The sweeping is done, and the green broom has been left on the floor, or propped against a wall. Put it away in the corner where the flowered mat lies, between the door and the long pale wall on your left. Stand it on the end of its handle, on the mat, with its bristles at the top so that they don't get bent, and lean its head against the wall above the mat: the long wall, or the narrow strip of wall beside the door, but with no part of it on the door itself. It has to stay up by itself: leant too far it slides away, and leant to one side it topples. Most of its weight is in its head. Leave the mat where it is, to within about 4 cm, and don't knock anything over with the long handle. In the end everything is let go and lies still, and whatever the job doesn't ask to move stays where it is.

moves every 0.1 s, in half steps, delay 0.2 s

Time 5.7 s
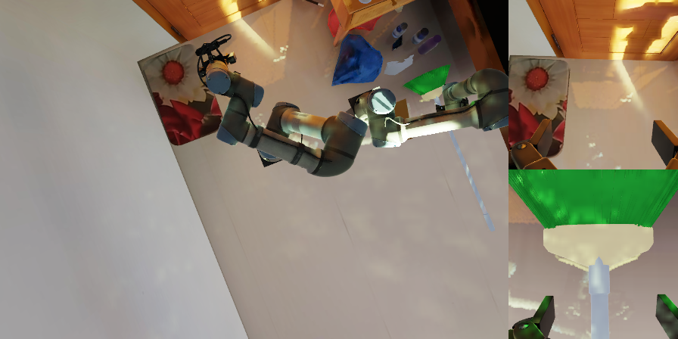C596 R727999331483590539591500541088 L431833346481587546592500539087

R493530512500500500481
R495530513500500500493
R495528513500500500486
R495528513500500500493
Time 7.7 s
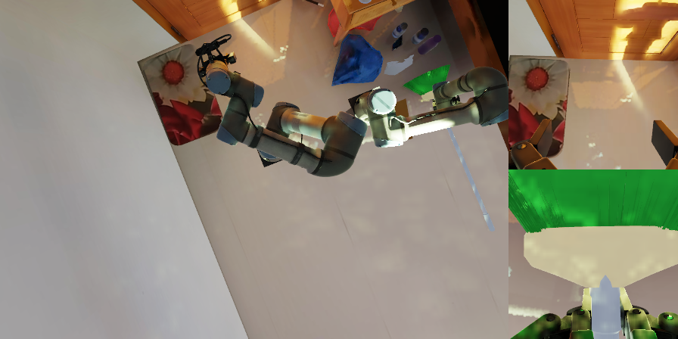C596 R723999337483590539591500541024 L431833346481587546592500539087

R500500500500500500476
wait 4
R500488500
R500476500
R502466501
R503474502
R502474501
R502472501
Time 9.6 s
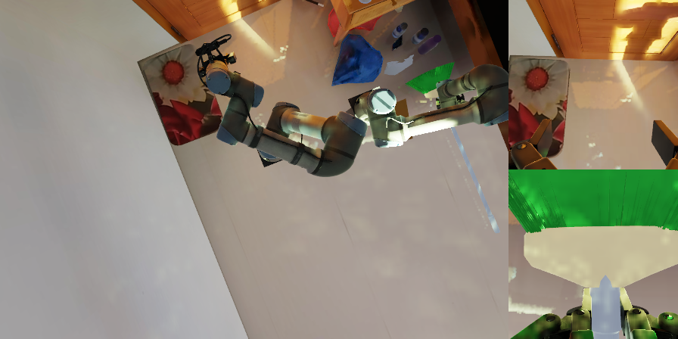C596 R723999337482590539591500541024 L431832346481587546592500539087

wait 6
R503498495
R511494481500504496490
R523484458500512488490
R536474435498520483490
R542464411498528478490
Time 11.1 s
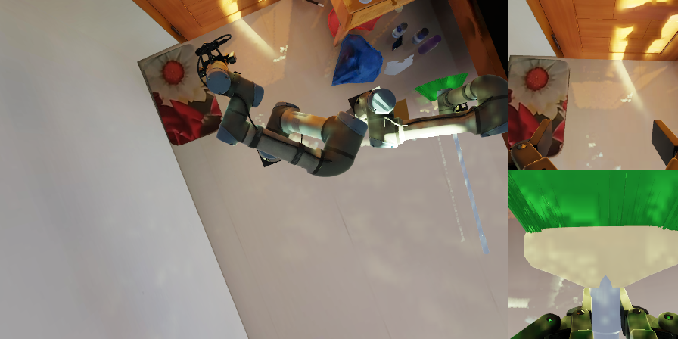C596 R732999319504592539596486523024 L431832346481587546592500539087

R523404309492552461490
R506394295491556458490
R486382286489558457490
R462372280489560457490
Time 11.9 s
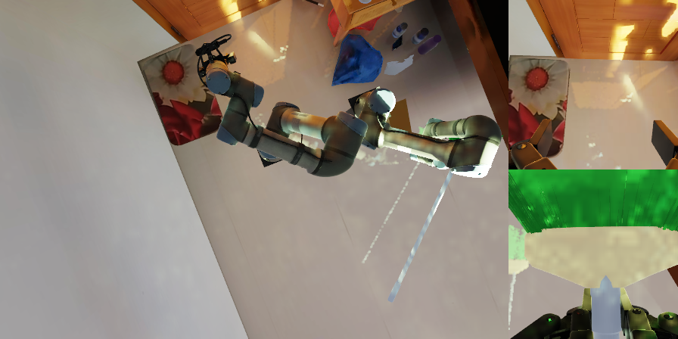C596 R730973247565576504572439467024 L431832346481587546592500539087

R354346334481556460490
R344352356481554460490
R338358380480550462490
R338366401480548466490
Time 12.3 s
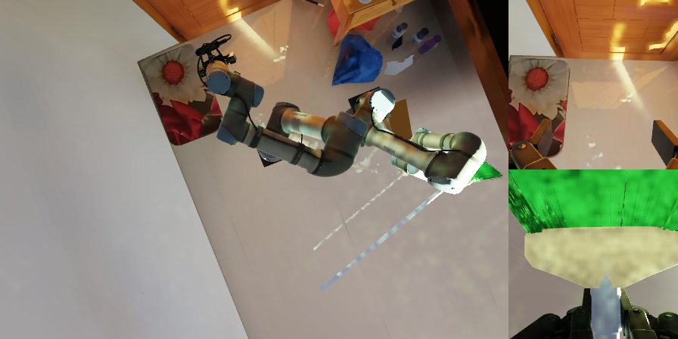C596 R707945215578555469538420454024 L431832346481587546592500539087

R345376425483542470490
R356390445483538472490
R374406462485530478490
R397426475486526483490
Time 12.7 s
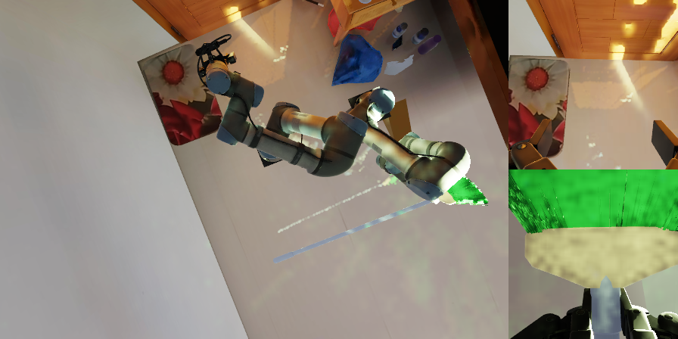C596 R678922198574533442507410458024 L431832346481587546592500539087

R423444482491518488490
R453468490493512492490
R480484496497504496490
R495496502
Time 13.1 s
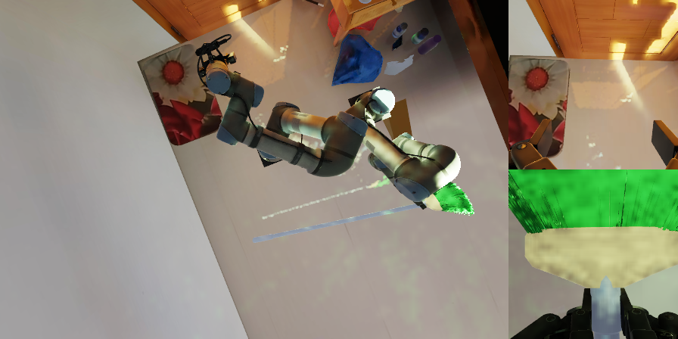C596 R660909193567520429491407465024 L431832346481587546592500539087

hold
hold
hold
hold
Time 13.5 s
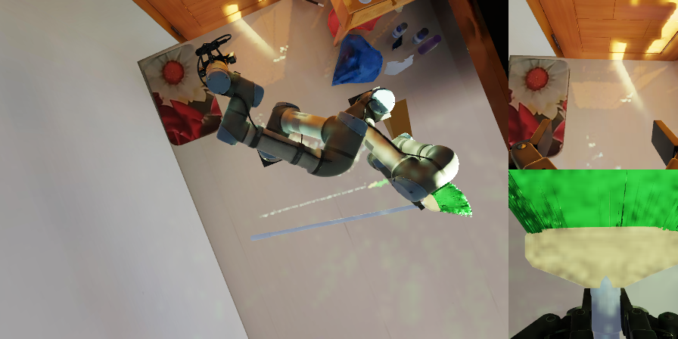C596 R659907193567519428490407465024 L431832346481587546592500539087

R499498493498502499490
R496494475495506497490
R491486447489512496490
R484474418482518495490
R477462393477524492490
R465450373472530489490
R451438358468536487490
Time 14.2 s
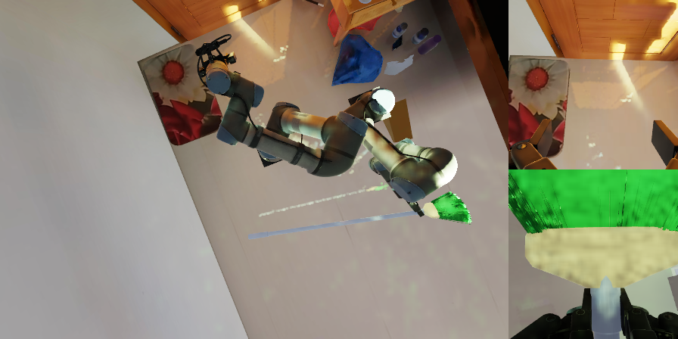C596 R657904183561511422485405474024 L431832346481587546592500539087

R436424348465542485490
R418410342464546482490
R401396344462548481490
R381382352462550479490
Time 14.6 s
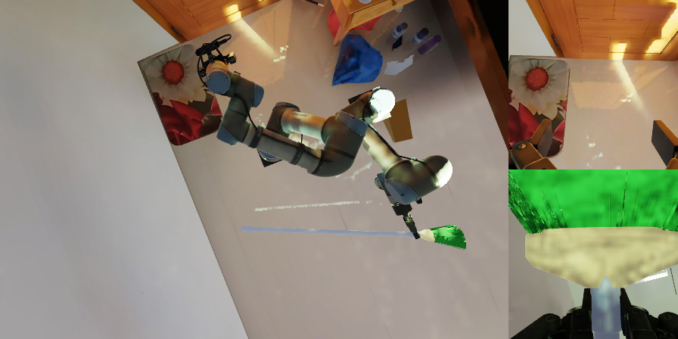C596 R648892157542489410473404499024 L431832346481587546592500539087

R363372364458554477490
R346366382458554472490
R333362401458556472490
R323362423460554469490
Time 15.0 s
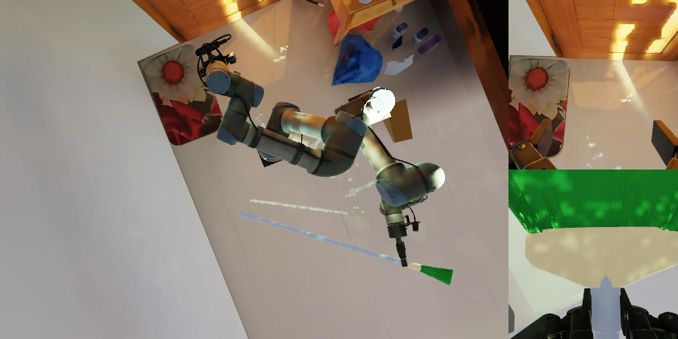C596 R626870131508462408465412533024 L431832346481587546592500539087

R315366445462552470490
R312372469461550467490
R313378490464548466490
R321390508465544464490
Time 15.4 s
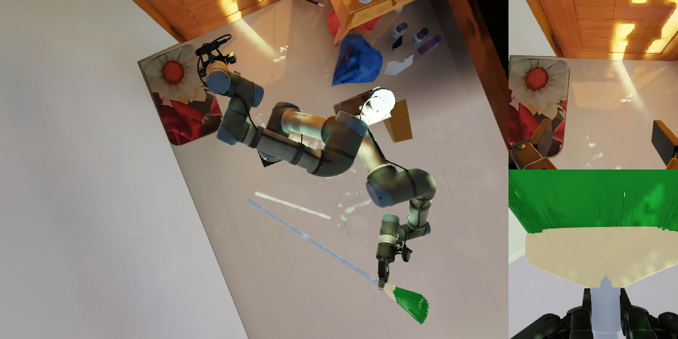C596 R593844117470442424466432565024 L431832346481587546592500539087

R329402524467540465490
R341416535467536468490
R355426543469532469490
R372440546473526474490
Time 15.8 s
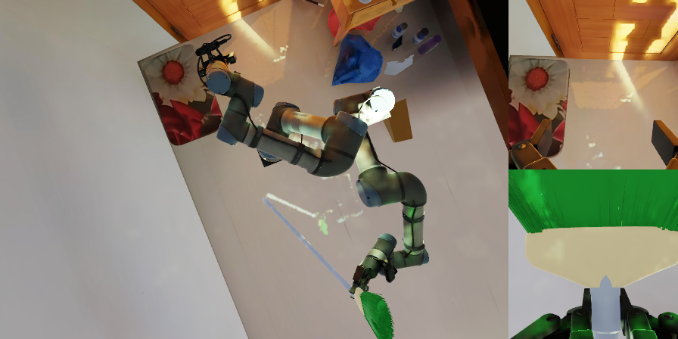C596 R561824119439438451475456586024 L431832346481587546592500539087

R390450546475522475490
R408462543479518479490
R427470537483514481490
R449482526489510487490
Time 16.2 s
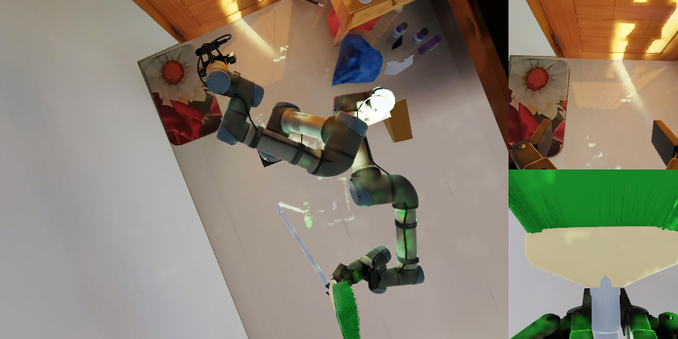C596 R538813128422443473484476596024 L431832346481587546592500539087

R471490516493506492490
R488498505
R496500500
hold
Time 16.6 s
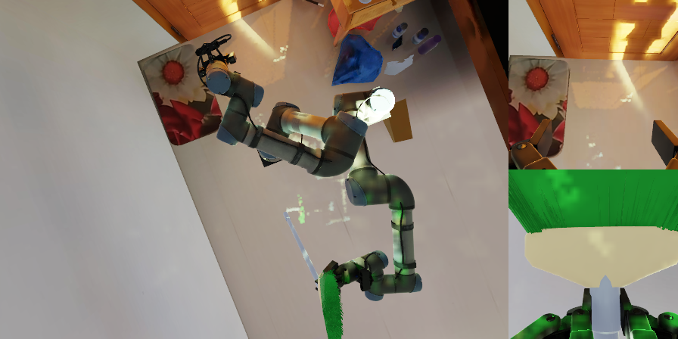C596 R529809133416448482488485598024 L431832346481587546592500539087

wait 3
L489502491499496502500
L455510466495486509500
L408518426488470518500
L367524381481452526500
L346524332477436533500
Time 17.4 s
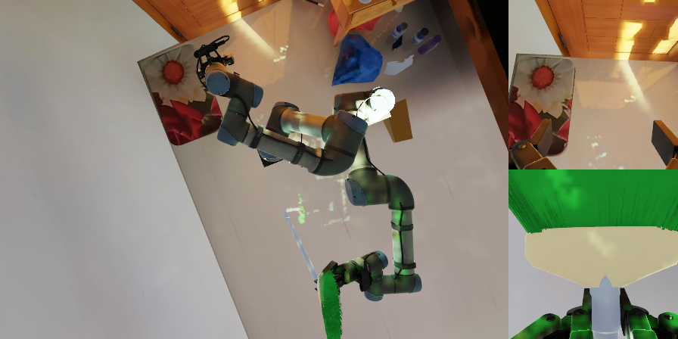C596 R529809133416448482488484598024 L426833343475587543590504543087

L343520285472424537500
L361510244469414540500
L394498213464406540500
L441486195464400540500
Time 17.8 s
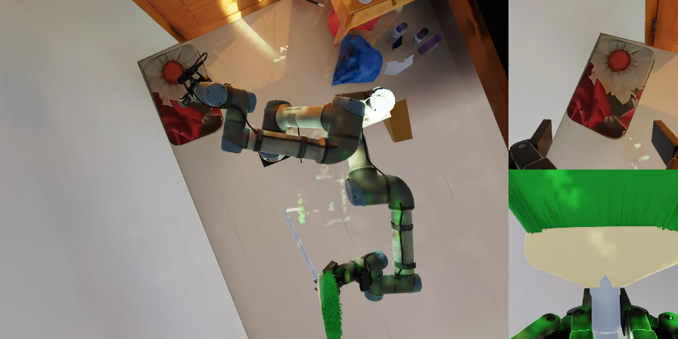C596 R529809133416448482488484598024 L399837311445583514562529572087

L493476194463400539500
L544470215464402535500
L584470249466408532500
L608470292471416527500
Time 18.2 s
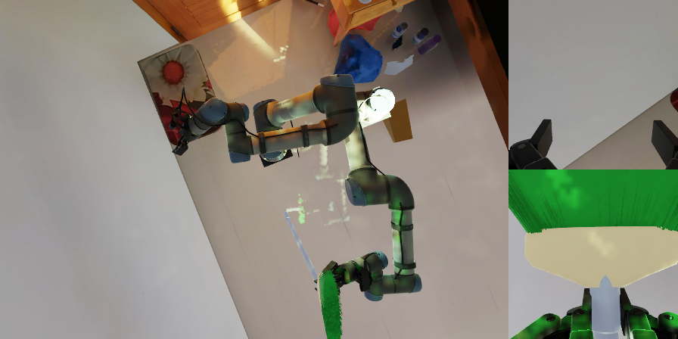C596 R529809133416448482488484598024 L390834257436564458501556583087

L612476343476428523500
L598482390481446517500
L564490437488466509500
L531494474494486503500
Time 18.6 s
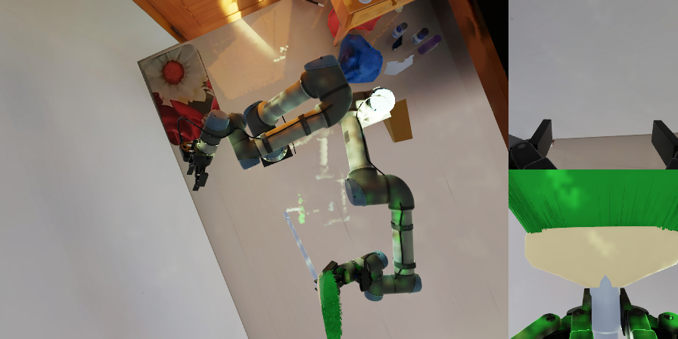C596 R529809133416448482488484598024 L408829221458543420453565559087

L507498495
hold
hold
hold
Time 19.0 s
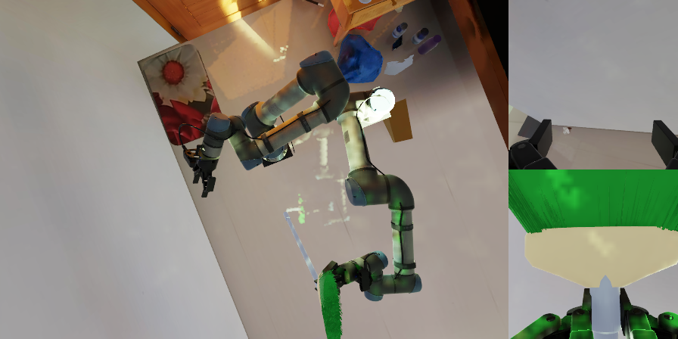C596 R529809133416448482488484598024 L414828215466538414446566551087

L501498494499498502500
L502490476497492505500
L506480448495482509500
L513468418493472512500
L524458395489462517500
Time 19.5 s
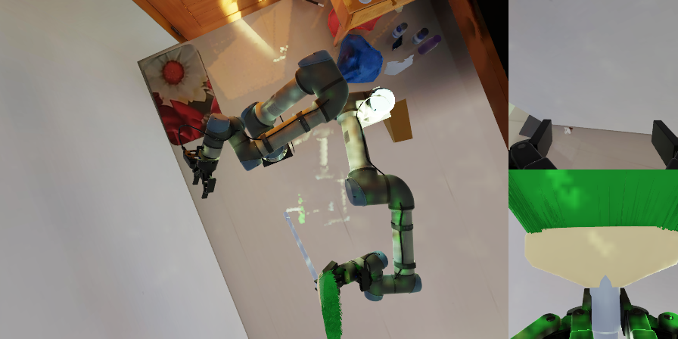C596 R529809133416448482488484598024 L414827213468537413443566549087

L537452372485454519500
L555452356483448523500
L575454345480444523500
L600460340477440526500
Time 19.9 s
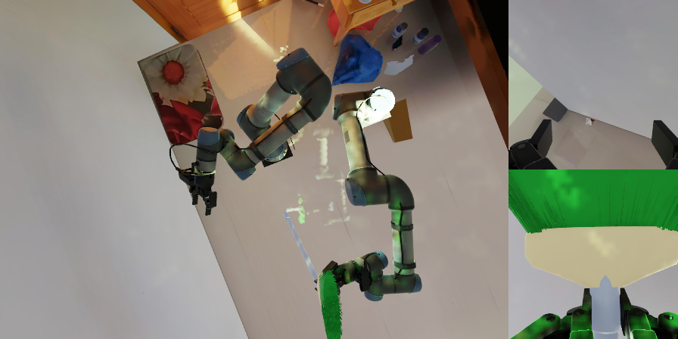C596 R529809133416448482488484598024 L419820193486528405427562528087

L623468340473436524500
L648478349470434525500
L667492364470434522500
L682504382468434521500
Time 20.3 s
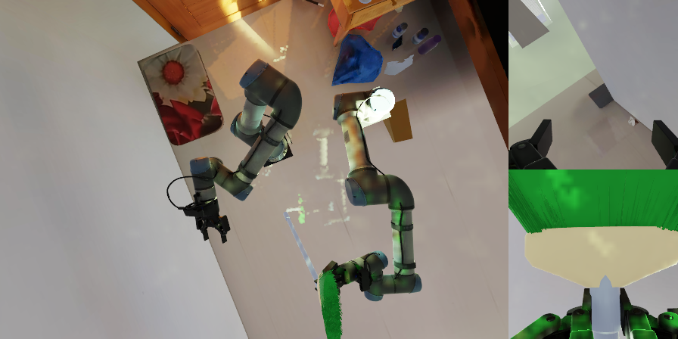C596 R529809133416448482488484598024 L438813165520513403414550489087

L693514404467436518500
L699524425466438516500
L695534450467442514500
L686542470468446512500
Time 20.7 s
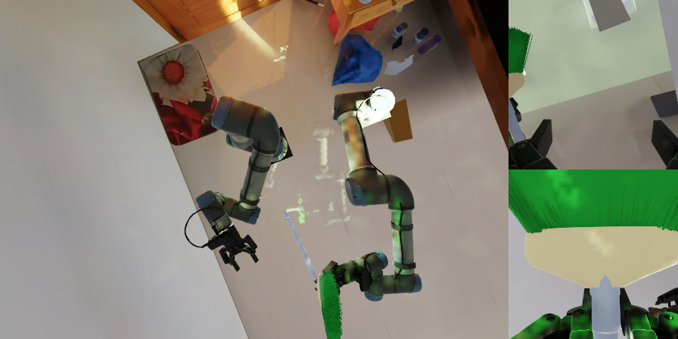C596 R529809133416448482488484598024 L471814144557500418423533446087

L669544488472452510500
L648544502476458507500
L621540508481466505500
L588532510485474503500
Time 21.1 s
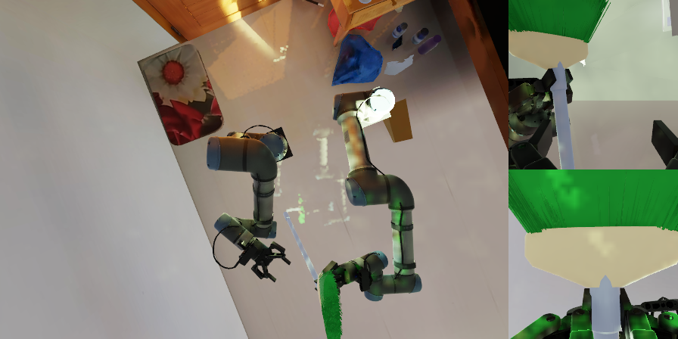C596 R529809133416448482488484598024 L507822139583490445446513417087

L552520509490486501500
L523508504496494500500
L506502501
hold
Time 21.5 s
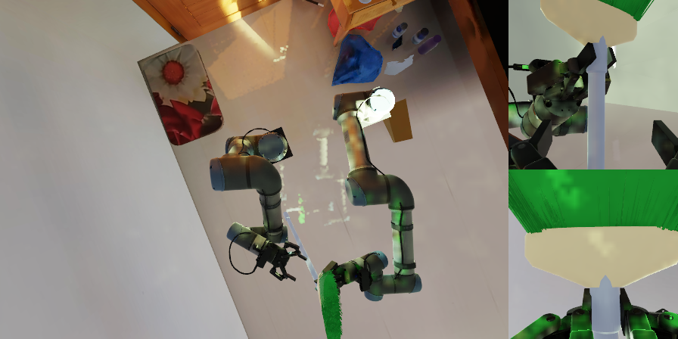C596 R529809133416448482488484598024 L519826141589488456456506410087

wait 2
L509498496500498500491
L518496492500496500491
L525494489500496500486
L524496490500498500494
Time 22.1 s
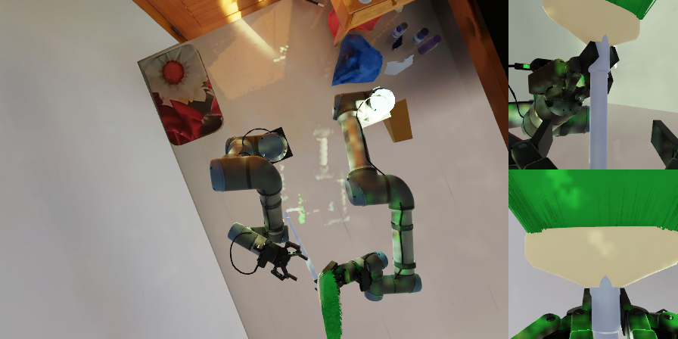C596 R529809133416448482488484598024 L520826141589488456457506410082

L516498493500500500495
L513498493500500500494
L514496492500500500494
L516496493500500500494
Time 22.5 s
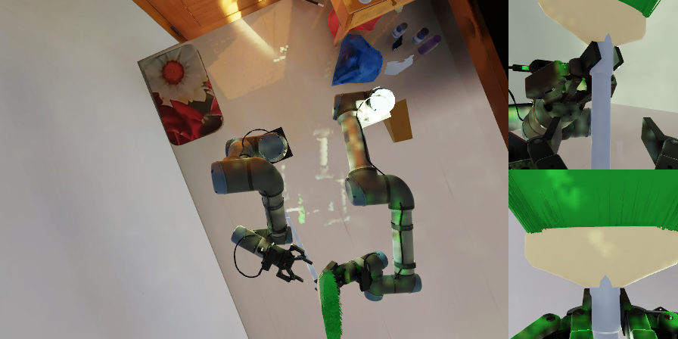C596 R529809133416448482488484598024 L524826139590488457458506409072

L516498493500500500493
L513498493500500500493
L513498493500500500494
L510498494
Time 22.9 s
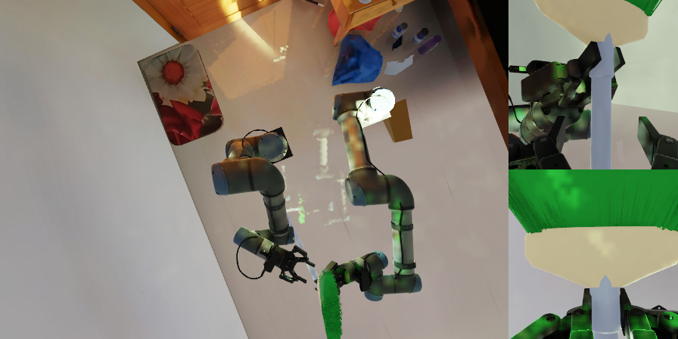C596 R529809133416448482488484598024 L527825138590488457458506409063

L509498496500500500495
L509498496500500500494
L509498496500500500495
L509498496
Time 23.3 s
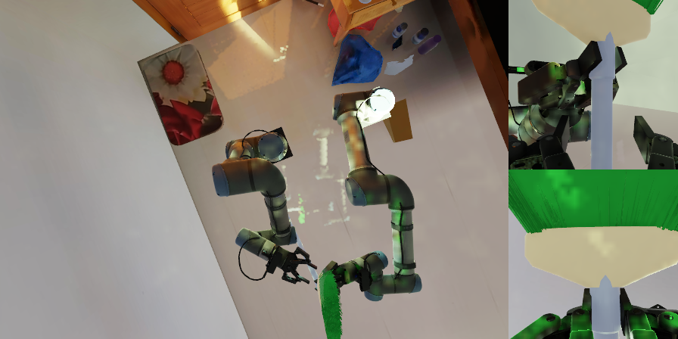C596 R529809133416448482488484598024 L528825137590488457458506410057

L507498495
L505498496
L505498496500500500493
L505498498500500500493
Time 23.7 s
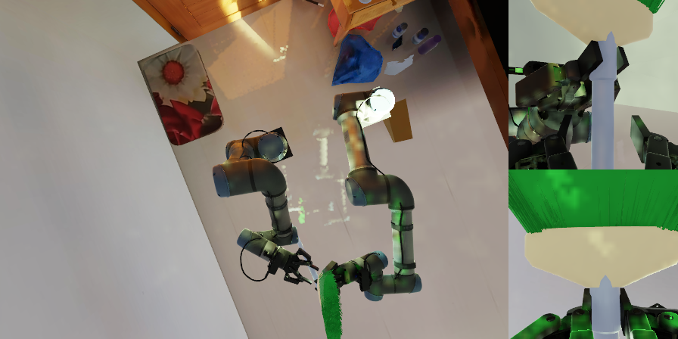C596 R529809133416448482488484598024 L530825136590488457458506410055

L506498497500500500494
L505498498
L504498497
L504498497
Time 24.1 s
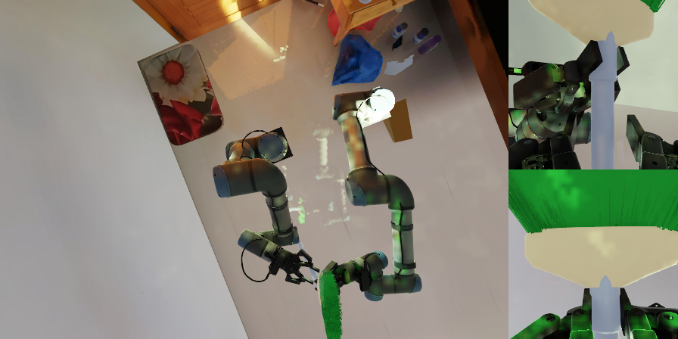C596 R529809133416448482488484598024 L531825136590488457458507410048

L504498497498500499496
L506498497
L506500497
L506498497
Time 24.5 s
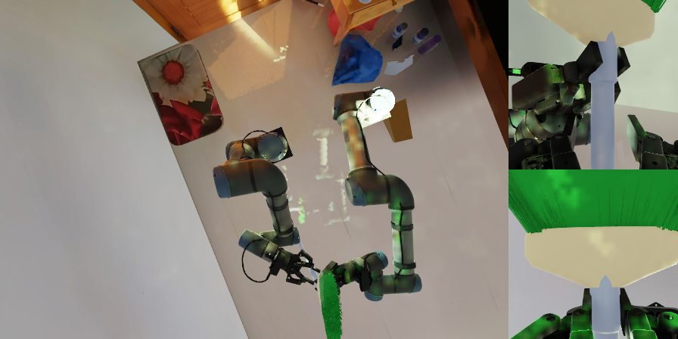C596 R529809133416448482488484598024 L532825135590488457458506409046

L503500499
L503498499
L503498499
hold
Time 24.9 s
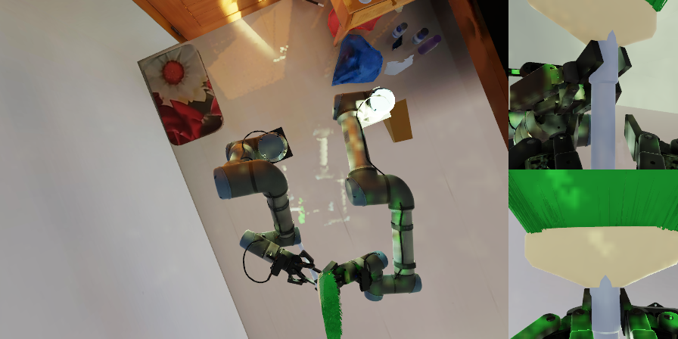C596 R529809133416448482488484598024 L533825135590487458458506409044

hold
L500498500499500502460
L500498500499500502460
L500498500500500500460
L500498500500500500475
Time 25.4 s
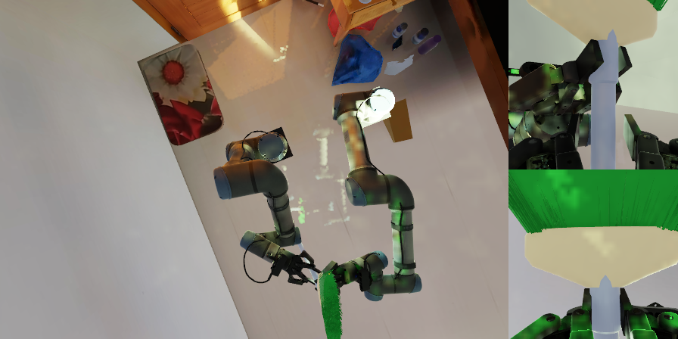C596 R529809133416448482488484598024 L533825135590488457458506409034

L500498500500500500476
L500500500500500500476
L500500500500500500476
hold
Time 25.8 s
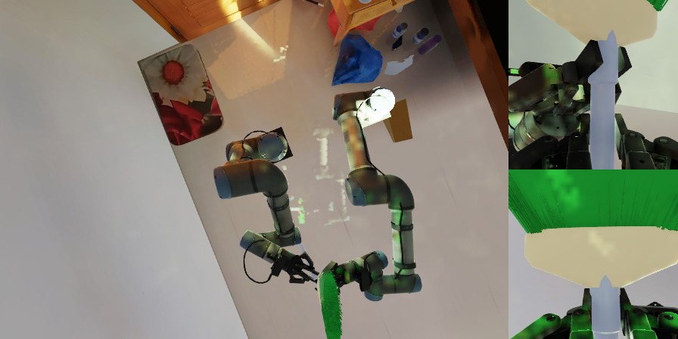C596 R529809133416448482489485598024 L533825135590488457458506410024

hold
hold
hold
hold
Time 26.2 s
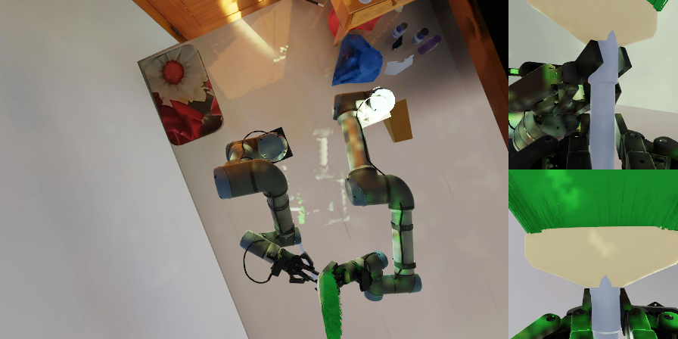C596 R529809133416448482489484598024 L533825135590488457458506410024

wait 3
R500500500500500500540
R500500500500500500540
R500500500500500500540
R500500500500500500532
R500500500500500500521
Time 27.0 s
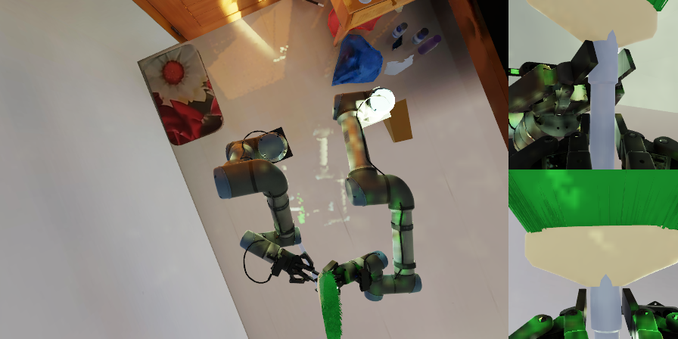C596 R529809133416448482489484598040 L533824135590488457458506410024

R500500500500500500509
hold
hold
hold
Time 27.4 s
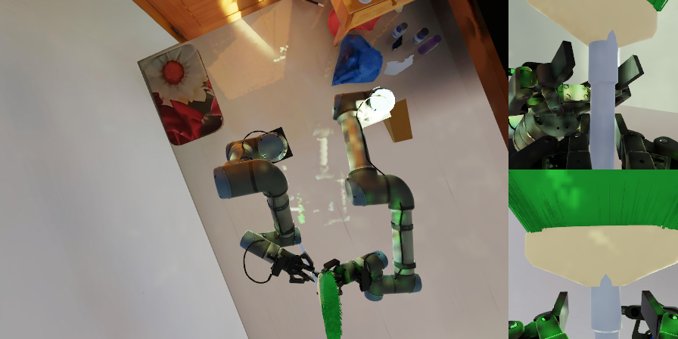C596 R529809133416448482489484598066 L533824135590488457458506410024

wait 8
R528506504
R585522513
R633538524
R622536524
R565520515
R518504505
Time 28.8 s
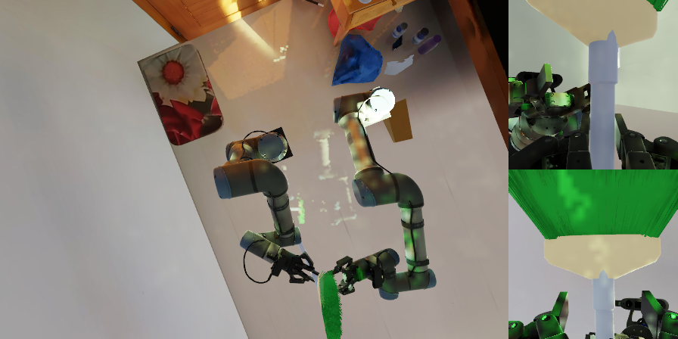C596 R544814135416448482489484598066 L533824135590488457458506410024

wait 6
L491498500
L465496497498508499490
L427492496497516498490
L386488496497526498490
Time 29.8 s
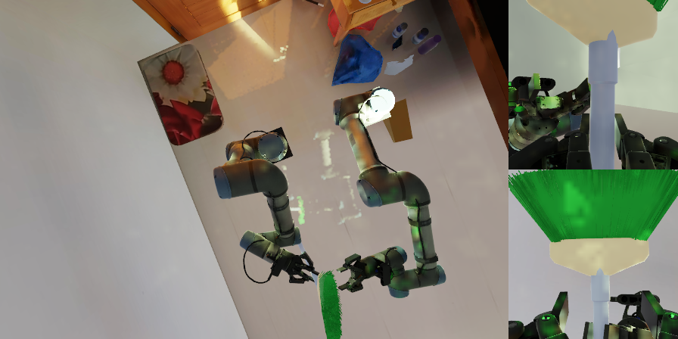C596 R549815136416448482489484598066 L532824135589488457457506410024

L350482502496532495490
L323480514494540494490
L300478531491546495490
L285476550490552497490
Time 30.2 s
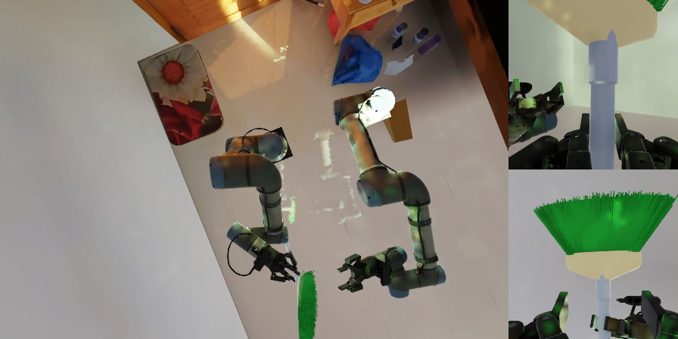C596 R549815136416448482489484598066 L511822134581485443443505418024

L278476571490556497490
L277476596489560496490
L284478621488562498490
L300478643487564499490
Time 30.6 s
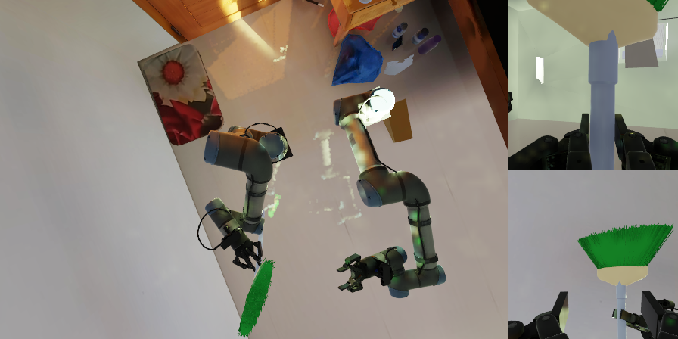C596 R549815136416448482489484598066 L472818144558479421420502440024

L318480660488564500490
L342482673488564500490
L369484679487562502490
L397486681486562504490
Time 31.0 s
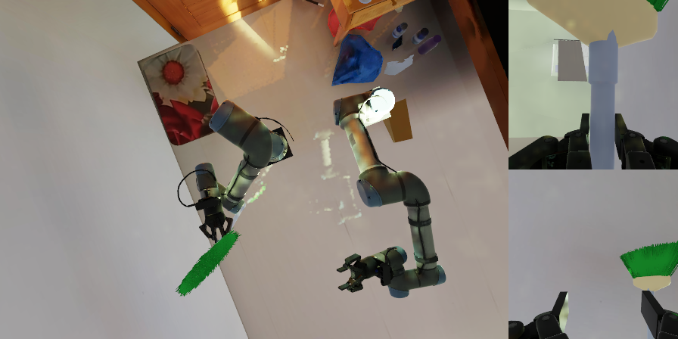C596 R549815136416448482489484598066 L436814170523472407403499477024

L423488677488558505490
L445492669489554503490
L466494653491548504490
L481496633493544505490
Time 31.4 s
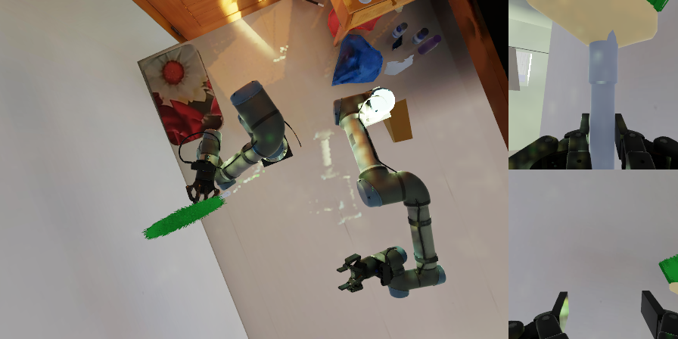C596 R549815136416448482489484598066 L416812206484464408402497519024

L492496612494538506490
L501498590495530504490
L504498566496522503490
L503500540497514501490
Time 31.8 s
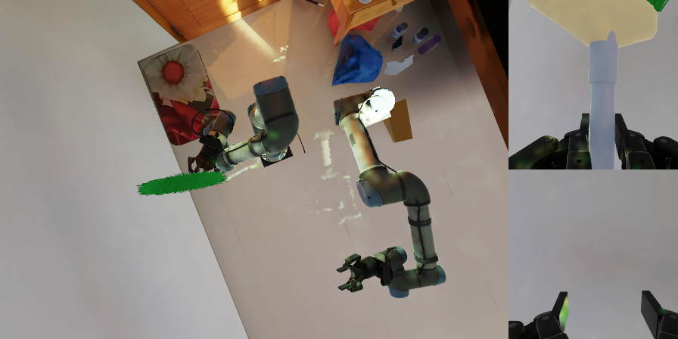C596 R549815136416448482489484598066 L414811227463459417410495543024

L502500517497506501490
hold
hold
hold
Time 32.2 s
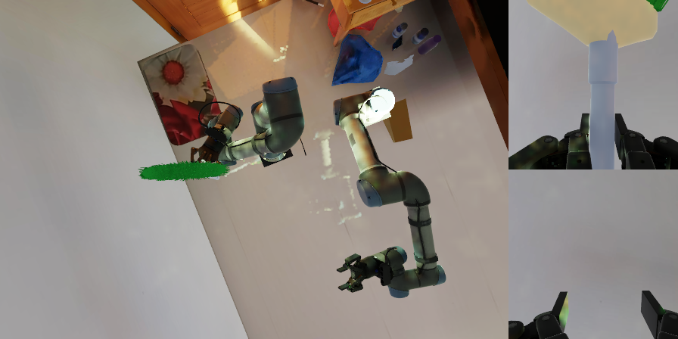C596 R549815136416448482489484598066 L414811232458458420412495548023

hold
L484498505501504498490
L434490520499518497490
L363480545496538495490
L294480578494556494490
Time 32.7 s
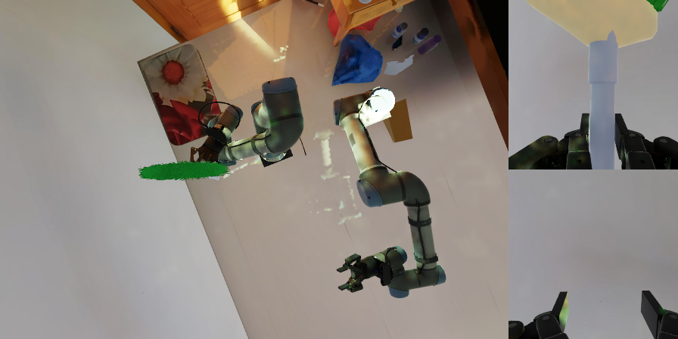C596 R549815136416448482489484598066 L411811233456458421414496551023

L250490613498570492490
L224510651502582488490
L322512607503556490490
L327528626506558490490
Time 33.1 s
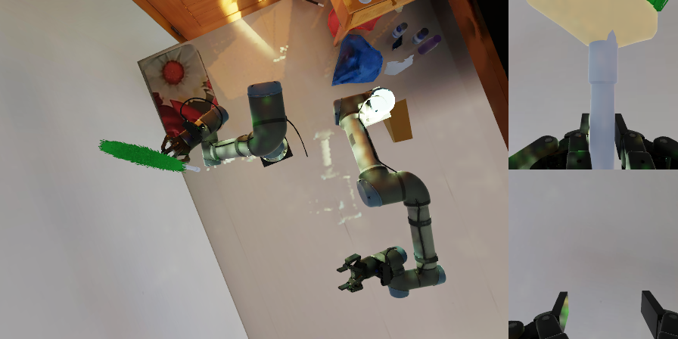C596 R549815136416448482489484598066 L375808248430459442436500577024

L320546656510564487490
L339542642508558486490
L368552644509554484490
L380562655512556482490
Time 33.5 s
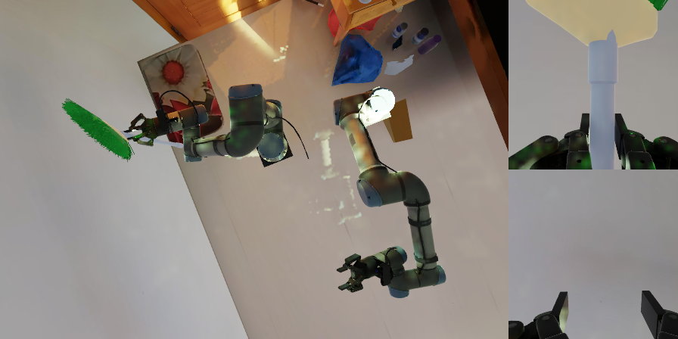C596 R549815136416448482489484598066 L340815274409467474472500596023

L358584698517568477490
L405572655515552481490
L445546600509532489490
L477520545503514495490
